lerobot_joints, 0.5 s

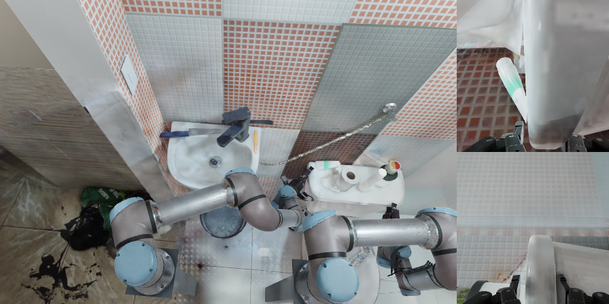R joints 7 4 78 -82 25 -269, 443 -828 -338, 95 -30 0, 0 0 -100, 48. L joints 27 10 43 -51 67 92, 616 -400 -318, 77 -64 -3, 0 4 -100, 44. Camera -85 19 1069, 49 3 -87, 8 -100 0
{"right_j1.pos": 6.8, "right_j2.pos": 4.1, "right_j3.pos": 78.1, "right_j4.pos": -82.1, "right_j5.pos": 25.2, "right_j6.pos": -269.3, "right_grip.pos": 54, "left_j1.pos": 26.7, "left_j2.pos": 10.4, "left_j3.pos": 42.7, "left_j4.pos": -51.2, "left_j5.pos": 67.3, "left_j6.pos": 91.6, "left_grip.pos": 51}

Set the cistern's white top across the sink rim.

{"right_j1.pos": 6.8, "right_j2.pos": 4.1, "right_j3.pos": 78.1, "right_j4.pos": -82.1, "right_j5.pos": 25.2, "right_j6.pos": -269.3, "right_grip.pos": 55, "left_j1.pos": 26.6, "left_j2.pos": 10.4, "left_j3.pos": 42.4, "left_j4.pos": -51.1, "left_j5.pos": 67.3, "left_j6.pos": 91.6, "left_grip.pos": 50}
